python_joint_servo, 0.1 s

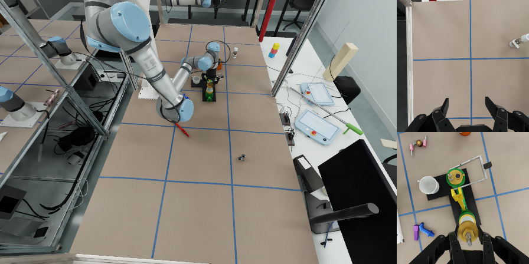R joints 33 -46 94 -98 112 -13, 446 -70 125, -1 1 -100, 97 -23 -1, 51. L joints -93 -89 -95 -85 -135 3, 478 843 246, 0 4 -100, -2 -100 -4, 87. Camera 402 -1118 1009, -2 56 -83, 100 6 1
right.servo_j([0.576, -0.798, 1.642, -1.714, 1.963, -0.219])
right.gripper.move(0.051)
left.servo_j([-1.617, -1.556, -1.662, -1.477, -2.351, 0.052])
left.gripper.move(0.087)

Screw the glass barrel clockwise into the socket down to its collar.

right.servo_j([0.576, -0.799, 1.642, -1.715, 1.960, -0.114])
right.gripper.move(0.011)
